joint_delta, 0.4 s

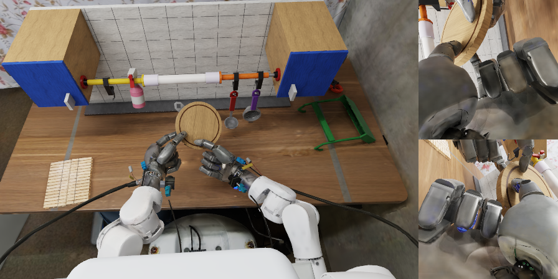R joints -83 -5 0 -134 55 -51 -4, 429 4 226, 34 85 40, -40 -25 88, 8, tips -39 -157 235, -39 -173 237, -19 -147 138, 2 -149 134, 22 -156 126. L joints 87 5 19 -149 -22 45 32, 447 39 249, 56 -83 2, 49 31 -81, 9, tips -67 159 222, -67 177 223, -35 155 128, -17 158 123, 1 165 116. Camera 19 -17 903, 52 -2 -85, -5 -100 0

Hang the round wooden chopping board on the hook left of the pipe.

R500500500500500500500525t499502501i500499500r500500500 L501501501501501497500491t500500500i500500500r500500500
